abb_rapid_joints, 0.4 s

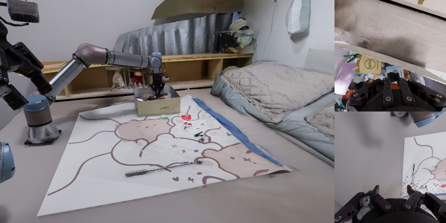R joints 45 -126 110 -95 -70 -41, 379 -371 421, 48 0 -88, 1 100 0, 88. L joints 114 -40 50 -101 -90 89, 690 753 104, 0 0 -100, 90 43 0, 23. Camera 570 -731 522, 12 93 -36, 99 -13 0
T_ROB_R: MoveAbsJ [44.7,-125.8,110.0,-95.0,-70.2,-40.7], vmax, fine, tool0;
T_ROB_R: g_MoveTo 87.6;
T_ROB_L: MoveAbsJ [113.7,-39.9,50.3,-100.6,-89.6,88.9], vmax, fine, tool0;
T_ROB_L: g_MoveTo 23.1;

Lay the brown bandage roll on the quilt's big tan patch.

T_ROB_L: MoveAbsJ [113.6,-40.2,49.7,-99.6,-89.6,88.8], vmax, fine, tool0;
T_ROB_L: g_MoveTo 38.2;
